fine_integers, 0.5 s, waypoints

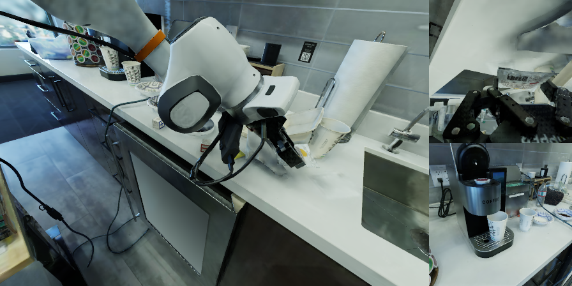R 591 -642 86, 52 -55 -66, 76 65 6, 72. Camera 207 -676 326, 66 47 -58, 63 -77 10
59096,-64189,8602,9948,20938,-3794,7156

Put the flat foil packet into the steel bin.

62708,-42329,19064,8017,22755,-750,5810
